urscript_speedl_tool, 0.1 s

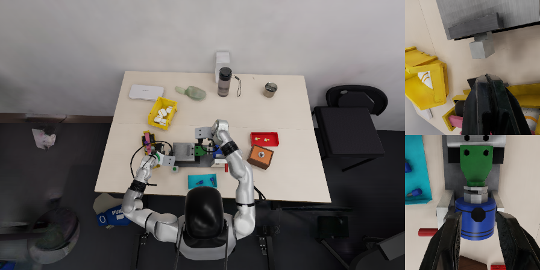R 24 878 360, -24 97 0, 1 1 100, 31. L -215 980 351, 21 81 56, -24 59 -77, 0. Camera 1058, -1 91 41, 100 2 0

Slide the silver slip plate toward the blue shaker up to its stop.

speedl(in_tool([0.000, 0.000, 0.000, 0.00, 0.00, 0.00]), a=5) # right
rq_move(154) # right
speedl(in_tool([0.000, 0.002, 0.023, -0.04, -0.06, -0.05]), a=5) # left
rq_move(255) # left
